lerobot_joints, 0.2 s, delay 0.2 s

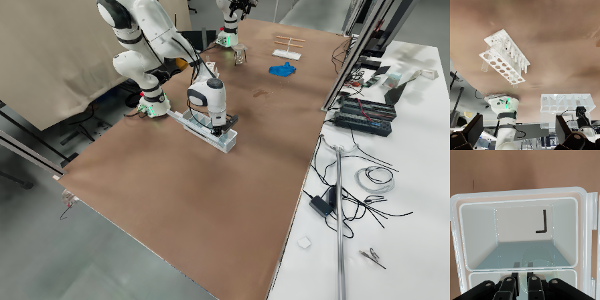R joints -31 17 23 -138 -15 153 13, 490 -564 51, -1 0 -100, -14 -99 0, 13. L joints -26 -42 -14 -156 -60 122 -87, 229 154 372, -12 -70 -70, 99 -16 0, 88. Camera 859 -1113 845, -30 49 -82, 88 48 -3
{"right_j1.pos": -31.4, "right_j2.pos": 17.3, "right_j3.pos": 23.2, "right_j4.pos": -138.0, "right_j5.pos": -14.5, "right_j6.pos": 153.4, "right_j7.pos": 13.3, "right_grip.pos": 14, "left_j1.pos": -26.0, "left_j2.pos": -42.0, "left_j3.pos": -13.8, "left_j4.pos": -156.1, "left_j5.pos": -60.5, "left_j6.pos": 121.8, "left_j7.pos": -86.9, "left_grip.pos": 100}

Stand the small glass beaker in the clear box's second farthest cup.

{"right_j1.pos": -32.6, "right_j2.pos": 13.8, "right_j3.pos": 25.2, "right_j4.pos": -138.3, "right_j5.pos": -11.2, "right_j6.pos": 150.6, "right_j7.pos": 11.1, "right_grip.pos": 14, "left_j1.pos": -26.0, "left_j2.pos": -42.0, "left_j3.pos": -13.8, "left_j4.pos": -156.1, "left_j5.pos": -60.5, "left_j6.pos": 121.8, "left_j7.pos": -86.9, "left_grip.pos": 100}
